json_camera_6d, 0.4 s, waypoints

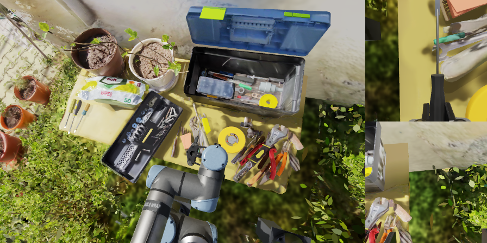R 542 119 625, 21 -29 93, 97 21 -15, 88. L 129 165 973, 12 20 97, 27 -95 16, 19. Camera 1118, -11 -20 -97
{"right": {"position": [0.542, 0.119, 0.625], "rotation": [0.153, -0.933, -0.327, 0.965, 0.211, -0.153], "gripper": 0.088}, "left": {"position": [0.129, 0.165, 0.973], "rotation": [-0.957, -0.240, 0.165, 0.266, -0.950, 0.161], "gripper": 0.019}}

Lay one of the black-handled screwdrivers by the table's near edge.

{"right": {"position": [0.542, 0.119, 0.625], "rotation": [0.153, -0.933, -0.327, 0.965, 0.211, -0.153], "gripper": 0.088}, "left": {"position": [0.133, 0.193, 1.050], "rotation": [-0.957, -0.240, 0.163, 0.268, -0.947, 0.177], "gripper": 0.000}}
